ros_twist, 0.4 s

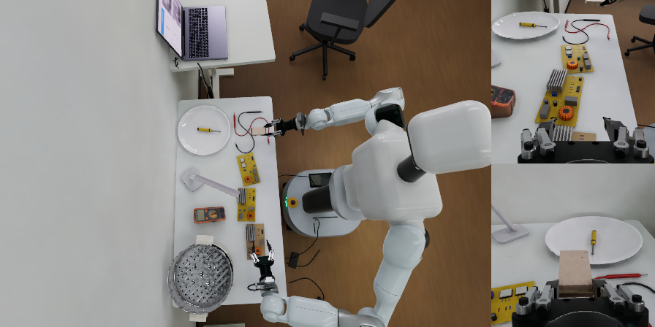R 416 -353 145, 89 -1 -46, -2 -100 -3, 43. L 477 228 161, 6 -81 -58, -100 -8 0, 61. Camera 544 132 1452, -1 -23 -97, -100 6 0

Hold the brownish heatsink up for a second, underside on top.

right_twist: {linear: {x: 0.011, y: 0.122, z: 0.193}, angular: {x: 0.00, y: -0.12, z: 0.96}}
right_gripper: {position: 0.031}
left_twist: {linear: {x: 0.000, y: 0.000, z: 0.000}, angular: {x: 0.00, y: 0.00, z: 0.00}}
left_gripper: {position: 0.062}
